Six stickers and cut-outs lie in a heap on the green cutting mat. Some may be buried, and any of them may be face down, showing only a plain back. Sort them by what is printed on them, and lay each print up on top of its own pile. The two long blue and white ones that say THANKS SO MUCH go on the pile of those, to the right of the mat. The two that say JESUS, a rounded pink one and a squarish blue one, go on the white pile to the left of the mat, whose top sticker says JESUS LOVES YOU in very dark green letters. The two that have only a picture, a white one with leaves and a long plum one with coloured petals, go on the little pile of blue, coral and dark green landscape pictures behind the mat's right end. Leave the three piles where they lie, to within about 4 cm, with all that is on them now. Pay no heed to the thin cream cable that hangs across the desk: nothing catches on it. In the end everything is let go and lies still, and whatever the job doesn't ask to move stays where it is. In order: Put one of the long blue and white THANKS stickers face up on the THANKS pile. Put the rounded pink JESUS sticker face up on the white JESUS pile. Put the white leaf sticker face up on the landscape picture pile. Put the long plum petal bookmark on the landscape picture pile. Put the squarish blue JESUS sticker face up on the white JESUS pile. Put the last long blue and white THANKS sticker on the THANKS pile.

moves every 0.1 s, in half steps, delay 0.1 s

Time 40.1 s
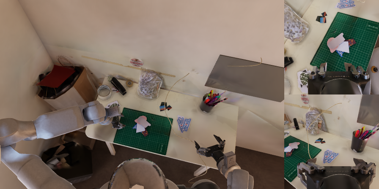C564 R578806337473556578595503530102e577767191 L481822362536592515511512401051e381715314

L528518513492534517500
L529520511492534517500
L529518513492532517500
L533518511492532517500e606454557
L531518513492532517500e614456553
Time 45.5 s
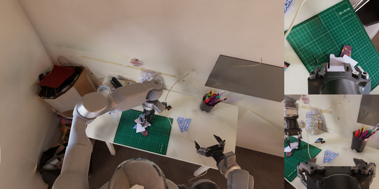C564 R578806337473556578595503530102e577767191 L505843365491597477430478432039e446727341

L500502500500500500481
L500502500500500500485
L500502500500500500487
L500502500500500500487
L500502500500500500487
hold
R481504508502488504460 L502480500497494490490
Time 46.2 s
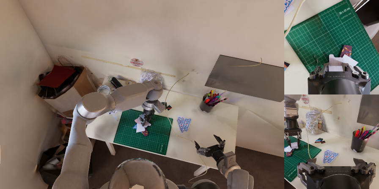C564 R578806337473556578595503530102e579767192 L505843366491597477430478432036e443727341

R461508516507478509460 L502458498494488481490
R452510521509472513469 L498450502493484473490
R450512521509472513489e564502534 L504454500495484468490
R452514523507472511500e567504541 L503464492493484467490
R452516521507470511500 L505466489491484467490
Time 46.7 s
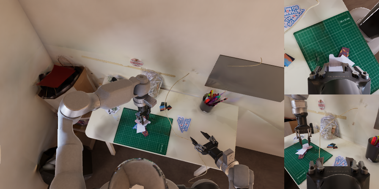C564 R566808341451547573585508552063e588769198 L505835365518594472436489423036e426726339

R450512523509470513500 L503470490491482467490
R452514523509470513500 L503472492491482469490
R450514523507470511500 L503472492491482469490
R452512525507472511500 L503472492493484467490
R450510525509472513500 L499474492493482467490
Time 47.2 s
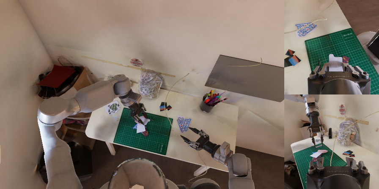C564 R552810346428535560567512573063e599775212 L505828364548582471448500414036e407731332

R452512523509470513500 L501476494491482469490
R452514523509470511500 L503476492491484469490
R453512527509472511500 L501474494493482469490
R450512525507472513500 L499476494493482469490
R452510525507470513500 L501476494493482467490
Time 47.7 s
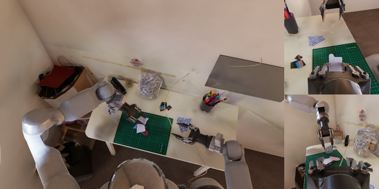C564 R539813351411522541544511589063e604782232 L505823362574563475464506407036e393739322

R453512527509470511500 L501476494491482467490e461542454
R453512529509472511500 L497478494491482469490
R449512527509472513500e503514602 L500476496493482469490
R446512526509472513500e503508606 L500476496493482469490
R446516524507470509500 L498476496491482469490
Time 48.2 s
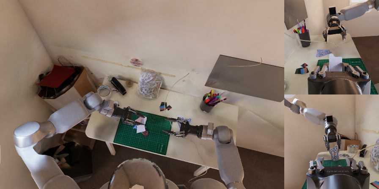C564 R526815356402509517518506598063e602789256 L506818361592537485482507402036e384748312

R442512524507470511500 L498478496491482469490
R434508525507474511500 L498478496493482469490
R434508523507478509500e477498591 L498480496493482469490
R457504514505488506500e504484560 L496488500494490483490
R466508505 L496488500494490483490
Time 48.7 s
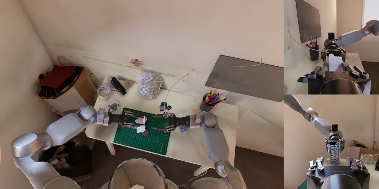C564 R511817360400500497497501600063e597790277 L506813360599510498498502400036e381756303

R466506502500498498500 L496476504495486474490e498540464
R468500499e510488519 L495494494494490483490e498540464
R472496501e518484520 L496498500497496492490
R478502498 L499490508
R474498497 L500494504
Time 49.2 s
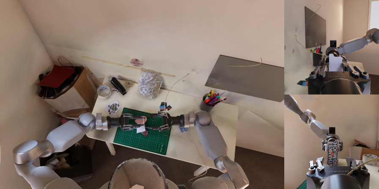C564 R504818360400500496496501600063e599788281 L505811359600500504504499400036e381761298

R482496500 L500496500
R484496500e514486515 L500494502e499512488
R484498502e518482518 L500496502e500514484
R486500497
R486498499
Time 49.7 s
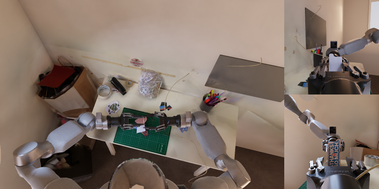C564 R501818360400500496496501600063e601786282 L505811359600500503503499400036e382763297

R492496501
R492496501e511488513
R490498501e512486515
R494500499500498500460 Le499512486
R496498500500498500460 Le499512486
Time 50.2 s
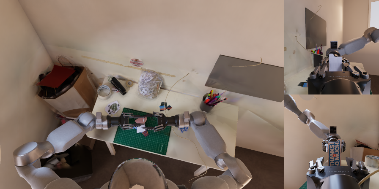C564 R499818360400500496496502600053e602785284 L505811360600500503503499400036e382763297

R498498502502500500470
R498498502502500500488
R498498502500500500487
R500498502500500500487
hold
hold
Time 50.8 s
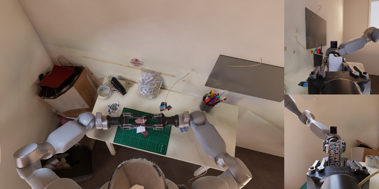C564 R499818360400500495495501600036e602785284 L505811360600500504504499400036e382764296

hold
hold
L502500498500500500515
L502500498500500502515
L500500498500500500512
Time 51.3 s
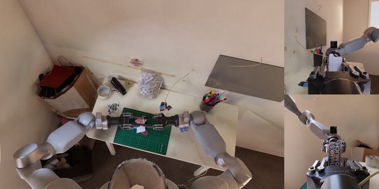C564 R499817360400500495495501600036e602785284 L505811359600500503503499400048e382764296

L496498502
L496502502
hold
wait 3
R524502502500500498490 L474500501500498502500
R549504503501500494490 L448500499
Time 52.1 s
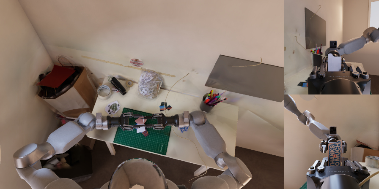C564 R500817360400500495495502600036e604783284 L504811359600500504504499400049e380763294

R565510507502502482490 L431500495491496511500
R565508509501502474490 L431500491484494518500
R547502507504500477490e547456503 L447494491487496513500e462468466
R543504508503498474490e545452507 L453492491486494518500e464464465
R549512503502498466490 L446498485480492524500
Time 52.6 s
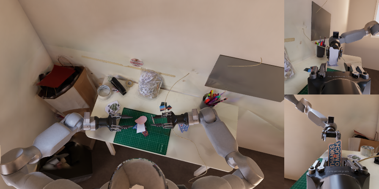C564 R516821362403523496496502600036e614774283 L485813358598518509511486402049e370752286

R555510506504500463490 L440494486479490526500
R553510505502498464490 L450490487479492526500
R549512503502498464490 L452494485477492527500
R547508507504498463490 L452492487477490527500
R547510505502498464490 L454494485477490527500
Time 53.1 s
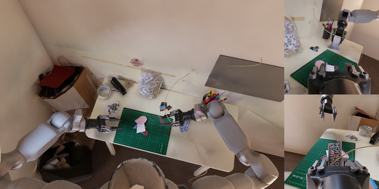C564 R528825363414552496497502600036e621764284 L471813355590542511525471407049e362741279

R545508505502498464490 L454494487479492526500
R547510505504498463490 L455494489479492528500
R547508505504498463490 L453494489477490529500
R547510505502498464490 L453492489479490526500
R547510505502498464490 L451494491479490526500
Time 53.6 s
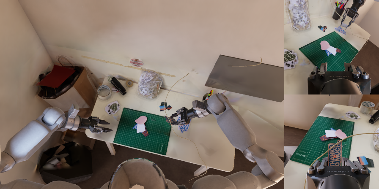C564 R541829365436577497497501600036e625757287 L458814351575565507542461418049e359732275

R547510505502498464490 L455494493481490526500
R545510505502498464490 L459494494482492524500
R543512506502498464490 L479494496489496513500
R543514504502498464490e499472528 L490496501
R538518502500498464490e497474532
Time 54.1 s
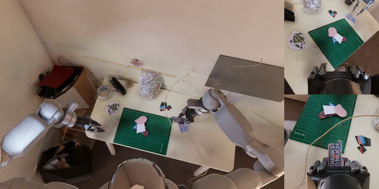C564 R556833367469595498497501600036e625752292 L450814350564577502553458426049e358726276

R541522504502498464490
R518514502502498480490
R508516499500498484490
R516522502500500480490
R510524501500498482490e489486529
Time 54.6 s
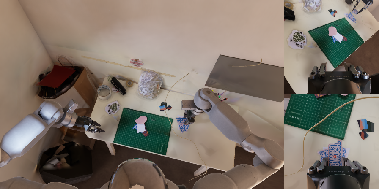C564 R562838367489599499497500600036e624749297 L450813350564577502553458426049e358725276

R510518501499498486490e495482525 Le501484506
R508514501499498490490 Le501482508
R502514502501500494490
R500516500499500494490
R500516498499500494490
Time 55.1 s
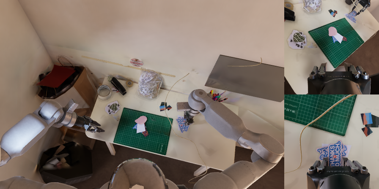C564 R563841368497600500497500600036e622747301 L450813350564577502553458426049e358723277

R500516498e495492515
R502514500499500494490e495488515
R504508502
Le501486506
Le501486506
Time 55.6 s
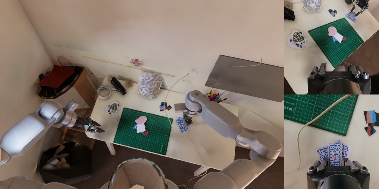C564 R563844368500600499497501600036e621747304 L450813350564577502553458426049e358723277

hold
hold
hold
hold
hold
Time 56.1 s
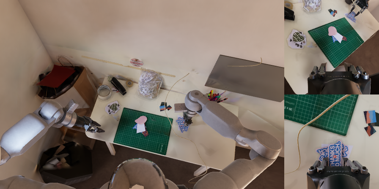C564 R563844368500600499497501600036e621747304 L450814350564577502553458426049e358721278

hold
hold
hold
R500500500500500500514
R500500500500500500513
